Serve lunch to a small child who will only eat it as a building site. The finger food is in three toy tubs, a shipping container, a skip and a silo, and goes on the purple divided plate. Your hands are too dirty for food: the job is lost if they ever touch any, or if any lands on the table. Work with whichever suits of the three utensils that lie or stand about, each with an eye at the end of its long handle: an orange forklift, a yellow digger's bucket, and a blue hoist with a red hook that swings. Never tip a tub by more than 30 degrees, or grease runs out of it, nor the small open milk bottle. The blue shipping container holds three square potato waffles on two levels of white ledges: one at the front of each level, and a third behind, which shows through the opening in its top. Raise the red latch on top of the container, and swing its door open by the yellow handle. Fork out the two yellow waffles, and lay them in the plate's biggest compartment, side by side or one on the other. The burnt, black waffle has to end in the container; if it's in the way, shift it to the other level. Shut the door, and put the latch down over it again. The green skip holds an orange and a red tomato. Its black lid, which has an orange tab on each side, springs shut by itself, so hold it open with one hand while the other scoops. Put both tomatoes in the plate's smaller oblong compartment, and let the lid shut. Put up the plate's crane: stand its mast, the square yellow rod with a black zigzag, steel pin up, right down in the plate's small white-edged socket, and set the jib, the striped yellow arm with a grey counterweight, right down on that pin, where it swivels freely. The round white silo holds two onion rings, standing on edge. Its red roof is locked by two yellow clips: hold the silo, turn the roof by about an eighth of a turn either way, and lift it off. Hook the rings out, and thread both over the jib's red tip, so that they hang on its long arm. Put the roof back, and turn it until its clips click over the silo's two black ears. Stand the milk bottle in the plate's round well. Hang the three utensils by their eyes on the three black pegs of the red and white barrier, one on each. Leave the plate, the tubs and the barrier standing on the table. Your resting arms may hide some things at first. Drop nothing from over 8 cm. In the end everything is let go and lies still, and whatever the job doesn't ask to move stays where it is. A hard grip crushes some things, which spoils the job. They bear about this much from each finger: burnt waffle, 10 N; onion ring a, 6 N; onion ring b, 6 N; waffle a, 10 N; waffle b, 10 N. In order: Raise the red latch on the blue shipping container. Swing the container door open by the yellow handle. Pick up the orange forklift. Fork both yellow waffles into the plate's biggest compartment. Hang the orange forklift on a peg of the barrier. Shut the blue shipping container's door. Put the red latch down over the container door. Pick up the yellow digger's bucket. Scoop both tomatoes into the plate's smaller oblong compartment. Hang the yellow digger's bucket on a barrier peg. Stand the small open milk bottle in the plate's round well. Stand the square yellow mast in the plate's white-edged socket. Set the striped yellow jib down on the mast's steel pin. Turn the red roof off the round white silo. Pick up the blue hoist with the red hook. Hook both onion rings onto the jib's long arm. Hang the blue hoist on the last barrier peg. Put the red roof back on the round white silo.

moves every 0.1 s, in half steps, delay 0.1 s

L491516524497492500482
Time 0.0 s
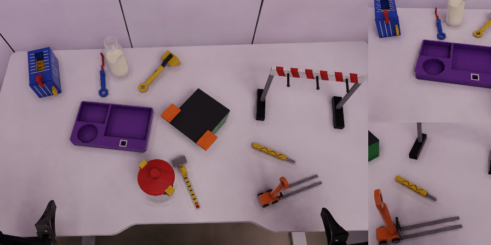C564 R569650275488549586599505511100 L420645282500547588600499500100

L483532547494484502482
L483530547496486501491
L481530554493486501477
L480534562490488501477
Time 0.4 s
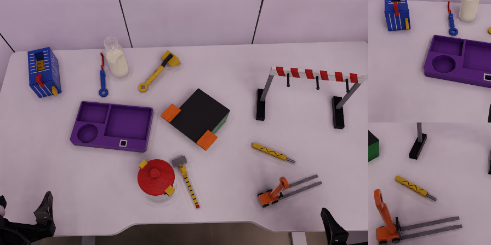C564 R569650275488549586599505511100 L418650288494551586600500507070

L479538567490488501489
L476540569489490499476
L478540572487492498477
L480536568489492496490
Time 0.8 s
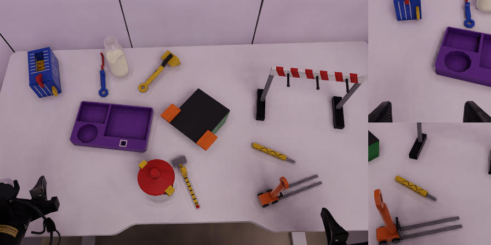C564 R569650275488549586599505511100 L414658299487559580599502514037

L478538569490494498477
L477540571490494498477
L476538569493494498489
L477538571496496498485
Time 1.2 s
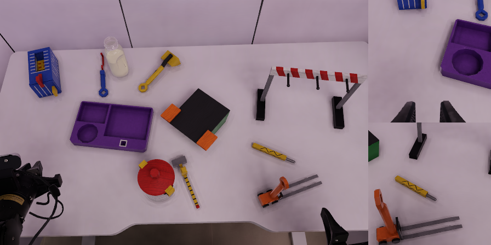C564 R569650275488549586599505511100 L411666310486565575599501517015

L477538574499496498485
L475538575499496498500
L474536576
L472532580506496500500
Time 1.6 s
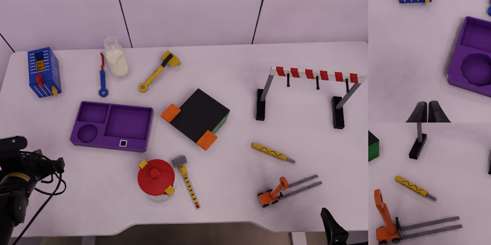C564 R569650275488549586599505511100 L407675320486569571598501519000

L473530585508496501500
L473532585511498501500
L472530586513498502500
L472530586514496501500
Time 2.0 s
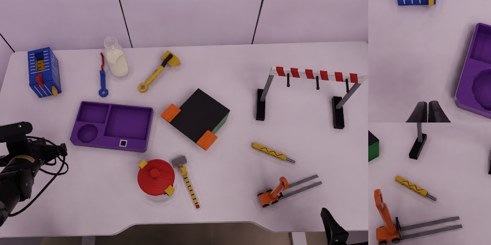C564 R569650275488549586599505511100 L404683332485568571598500520000

L472530586515496502500
L470530584518496503500
L469530586520496504500
L469532586522498504500
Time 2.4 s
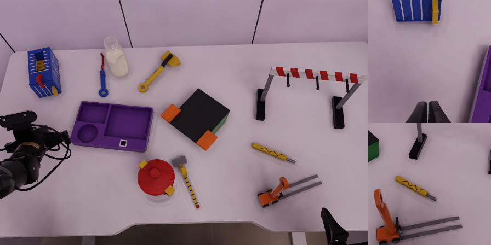C564 R569650275488549586599505511100 L399691346484563576598500521000

L469532586525498504500
L471530582525498504500
L474524576524498506500
L479516567522498504500
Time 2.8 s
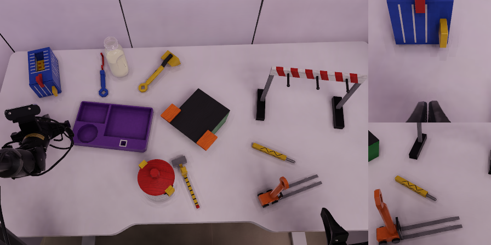C564 R569650275488549586599505511100 L396698356482555581598500522000

L481512557520498504500
L483508547517498504500
L485502532511498504500
L487496527507498502500
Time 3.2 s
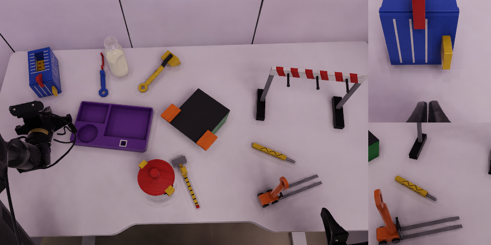C564 R569650275488549586599505511100 L394701363481549585598499522000

L487492527507498502500
L487494527
L490498525
L490498525
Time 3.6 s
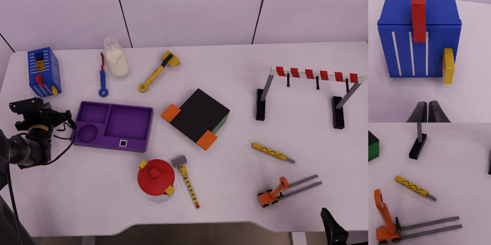C564 R569650275488549586599505511100 L393700366481547586598500522000

L489498523
L490500522
L492502515
L494502508
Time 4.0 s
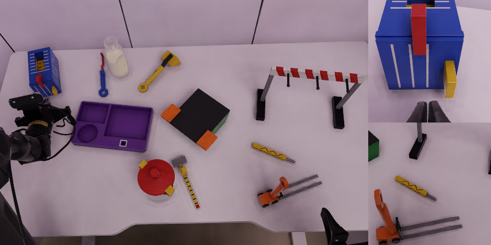C564 R569650275488549586599505511100 L392700369481546587598500522000

L494502505
L494500505
L494500505
L494500505
L494500505
L494500505
L495500504
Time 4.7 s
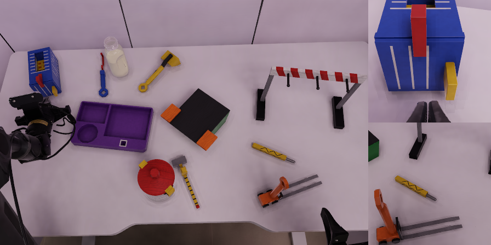C564 R569650275488549586599505511100 L392700370481546586598500522000

L497500503
L497500503
L497500503
L497500503
L495500504
L497500503
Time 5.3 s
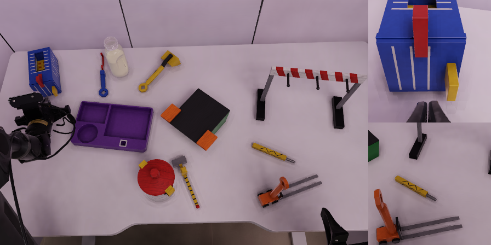C564 R569650275488549586599505511100 L392700370480546586597500522000

hold
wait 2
L495502512
L490502522
L487502530
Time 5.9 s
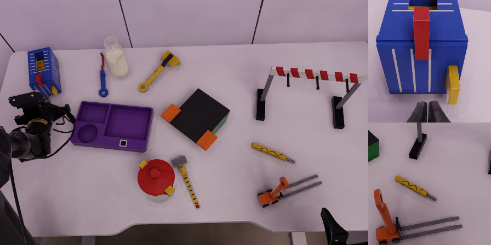C564 R569650275488549586599505511100 L391700372480546586597500523000

L486502533
L488502532
L488502532
L493502522
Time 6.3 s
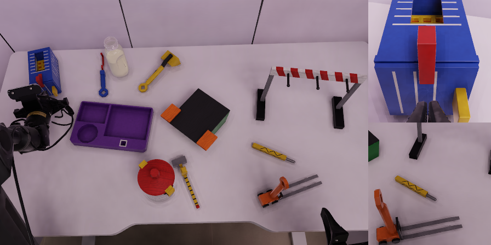C564 R569650275488549586599505511100 L389701378479546586597500523000

L496500511
L500488503
L501474502
L500460503
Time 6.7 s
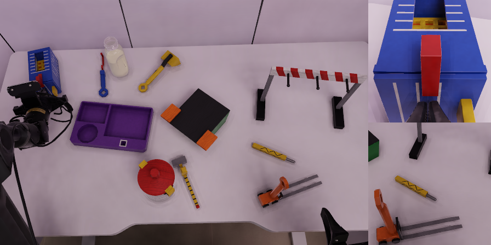C564 R569650275488549586599505511100 L388701378479548585597500523000

L500448506
L501446507
L499442508
L503442497508500501500
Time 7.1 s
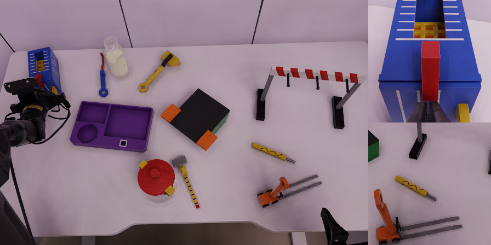C564 R569650275488549586599505511100 L388697377480550584597500523000

L507442486508500501500
L512458471502500499514
L518478457492502497506
L521500466476502491505
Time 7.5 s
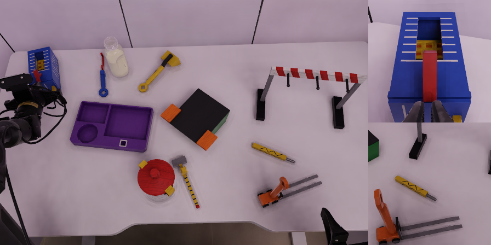C564 R569650275488549586599505511100 L389689375480549585597500523007

L523512480464502489500
L522514492457502487509
L525508502457502487507
L525506502457502487509
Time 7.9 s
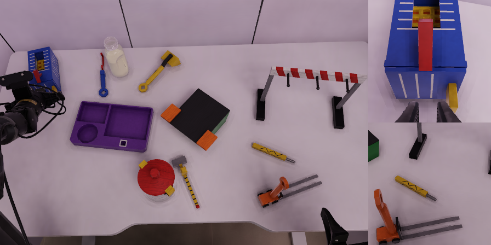C564 R569650275488549586599505511100 L392693372484570570597499524015

L524506500457502490506
L524512497457500490508
L523518496457500490506
L516522497471500494500
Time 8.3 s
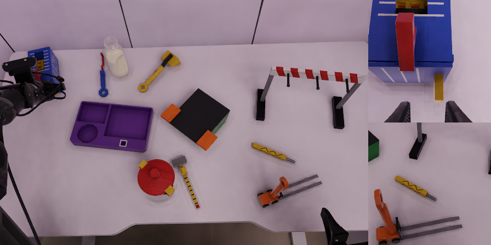C564 R569650275488549586599505511100 L394694373488583554597498524024

L510522499483500496500
L505520503493500498500
L504516507
L504514510497500500500
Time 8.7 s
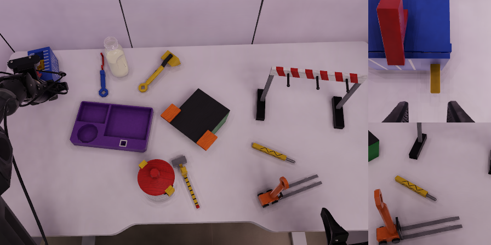C564 R569650275488549586599505511100 L395697373489587548597499524025

L504512510
L505508506
L505502503
L505500503
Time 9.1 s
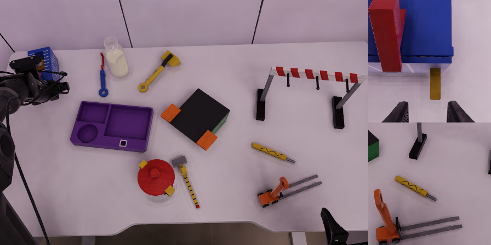C564 R569650275488549586599505511100 L395699374490588547597498525025

L504498502
L504498502
L504498502
L504498502
L504498502
L506500500
L503500500
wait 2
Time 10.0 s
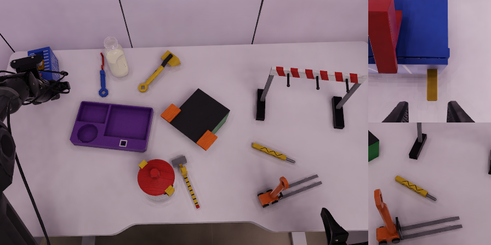C564 R569650275488549586599505511100 L395699375490588547597498524025

hold
L502512509
L502522517
L499530520
L497530521
L498518515
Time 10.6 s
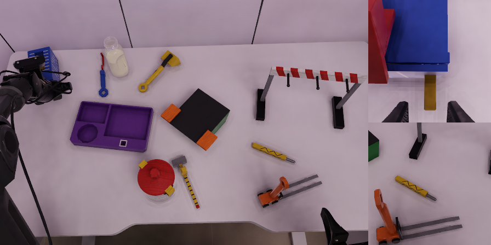C564 R569650275488549586599505511100 L395704376490589545597499524025

L498504513
L498496510504502502495
L498494510504502502495
L499494508504502502495
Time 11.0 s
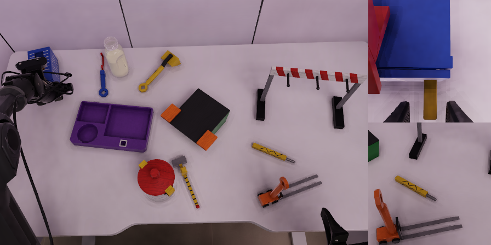C564 R569650275488549586599505511100 L395705377490589545597499524021

L500496506503500500495
L500496506503500500495
L500496506503502500495
L500496506504502502495
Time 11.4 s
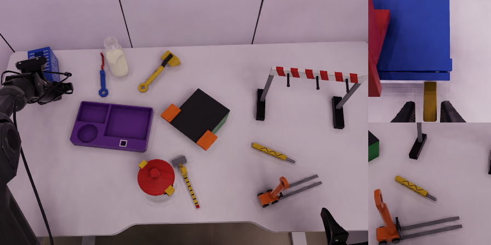C564 R569650275488549586599505511100 L395705377490589545597499524014

L500498506504502502495
L500498506503500500495
L500498506503500500495
L498498504503500500495
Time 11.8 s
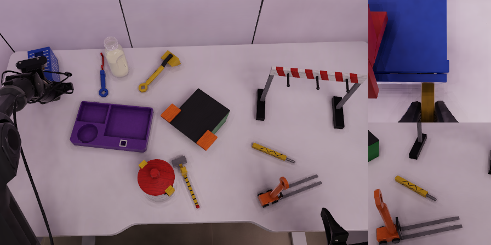C564 R569650275488549586599505511100 L395705377490588546597499524008

L498498504503500500495
L498498504503500500495
L497498497501512502509
L496498493501522502500
L495498486503534503500
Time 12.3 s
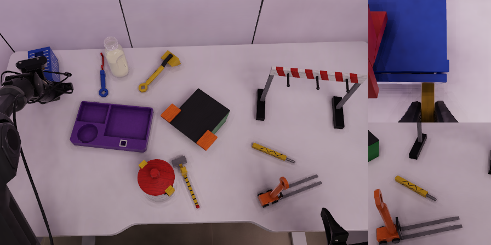C564 R569650275488549586599505511100 L395705377493589546598499517008

L494500481503538503500
L492500478503540503500
L492500478503540503500
L492500475501540502500
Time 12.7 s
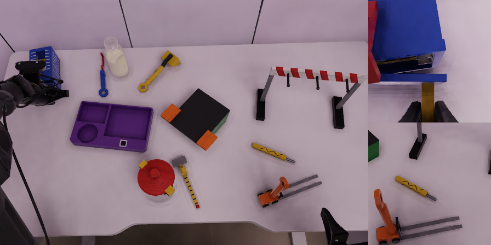C564 R569650275488549586599505511100 L394705375503588548600499496008

L493500474498542501500
L493500474498542501500
L492500473498542501500
L490500477498542501500
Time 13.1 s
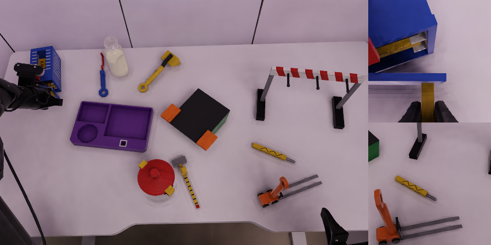C564 R569650275488549586599505511100 L393705372511588546597500476008

L489498478500542500500
L489498481500542500500
L487500482500542500500
L486500483500538500500
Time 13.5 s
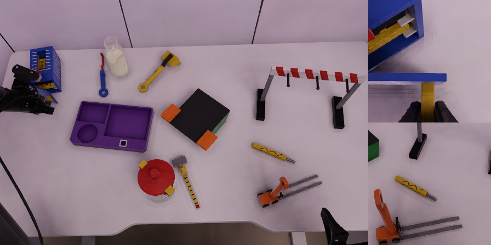C564 R569650275488549586599505511100 L391705369521588542589500454008

L487498485500536500500
L494500490500524500517
L498500494500514500516
L499498496500506497508
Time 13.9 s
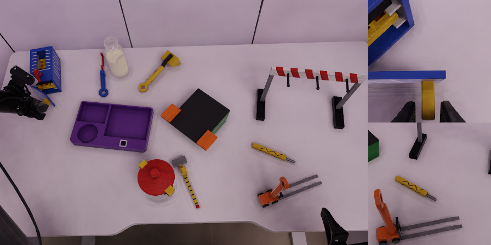C564 R569650275488549586599505511100 L389705367527588539581501442023

L499500496
hold
hold
L498472494
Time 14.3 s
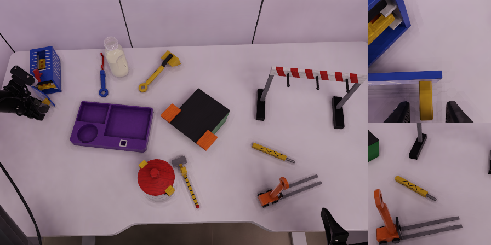C564 R569650275488549586599505511100 L390705367528588538580500440023

L495446491
L499424496500498500495
L501410504501498502495
L514432522501486502495
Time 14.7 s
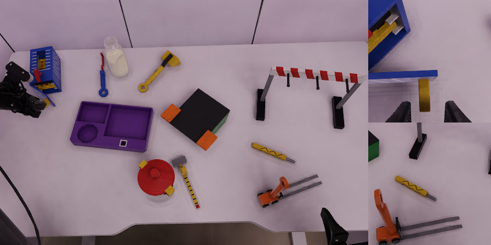C564 R569650275488549586599505511100 L389696367529588538580500440019

L526456536502476499495
L539480548500470497495
L542488557502466499495
L527506549503472500495
